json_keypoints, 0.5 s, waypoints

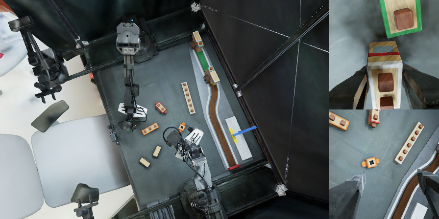R 18 -130 271, 1 62 -79, 80 47 38, 61. L -160 95 18, 0 0 -100, -83 55 0, 31. Camera -107 -197 1349, 8 18 -98, 93 -37 1
{"right": {"points": [16.8, -204.1, 365.6, -14.0, -149.2, 255.6, 50.8, -110.9, 286.8]}, "left": {"points": [-159.8, 94.4, 138.2, -180.9, 109.0, 18.3, -138.4, 80.8, 18.2]}}

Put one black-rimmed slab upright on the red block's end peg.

{"right": {"points": [16.9, -204.1, 365.8, -14.2, -149.4, 255.6, 51.5, -110.7, 287.2]}, "left": {"points": [-123.3, 82.9, 194.7, -134.2, 86.9, 74.9, -115.2, 80.7, 74.6]}}
